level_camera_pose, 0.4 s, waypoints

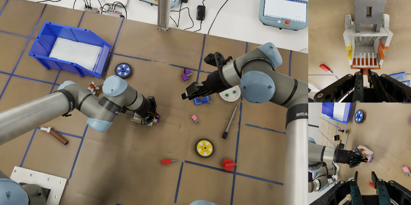R 130 722 257, -66 74 -14, 72 67 16, 38. L 9 889 221, 48 87 -13, 26 0 97, 12. Camera 972, 0 95 31, 100 0 0
R532680314434574486572567516038 L502722305548587487526500597012

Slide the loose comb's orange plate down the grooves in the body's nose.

L502724305548587487526500597000
